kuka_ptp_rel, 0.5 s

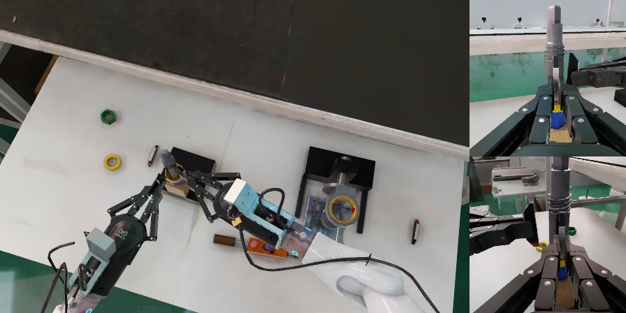R joints 53 -68 -60 54 -25 -43 -36, 446 152 180, 35 93 -12, 94 -35 1, 6. L joints -16 51 69 -58 -55 79 105, 415 202 185, 94 -34 10, -34 -94 0, 6. Camera 232 5 931, 34 7 -94, 20 -98 0

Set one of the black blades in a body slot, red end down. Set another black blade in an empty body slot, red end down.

R: PTP_REL {A1 -0.68, A2 -0.07, A3 0.09, A4 1.52, A5 -0.06, A6 1.89, A7 -0.14}
R: GRIP(0.0)
L: GRIP(0.0)
